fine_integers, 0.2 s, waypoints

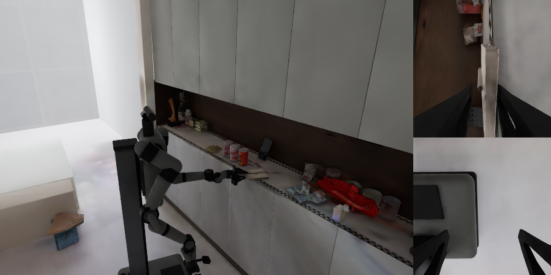R 180 -271 -429, 8 0 -100, 0 -100 0, 89. L 635 -18 13, 94 -32 -7, -6 2 -100, 30. Base. Camera -159 -1401 849, 33 88 -34, 94 -35 0
18003,-27128,-42887,31360,-22,1203,8936,63539,-1779,1319,-10752,15043,-14039,3041,0,0,0

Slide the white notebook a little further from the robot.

17978,-27143,-42904,31371,-1,1195,8936,62504,-1483,1369,-11221,15801,-13518,3076,3,15,6
